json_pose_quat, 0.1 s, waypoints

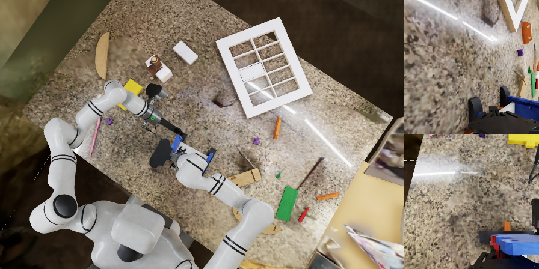R 276 48 68, -1 26 -97, 100 2 -1, 8. L 363 67 51, -3 -71 -70, 0 -70 71, 2. Camera 292 -54 1163, 10 5 -99, 48 -88 1
{"right": {"position": [0.276, 0.048, 0.068], "rotation": [0.095, -0.696, -0.706, -0.087], "gripper": 0.008}, "left": {"position": [0.363, 0.067, 0.051], "rotation": [0.386, 0.922, -0.003, -0.012], "gripper": 0.002}}

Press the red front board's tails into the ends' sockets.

{"right": {"position": [0.276, 0.047, 0.068], "rotation": [0.096, -0.696, -0.706, -0.087], "gripper": 0.000}, "left": {"position": [0.363, 0.068, 0.051], "rotation": [0.386, 0.922, -0.005, -0.019], "gripper": 0.003}}
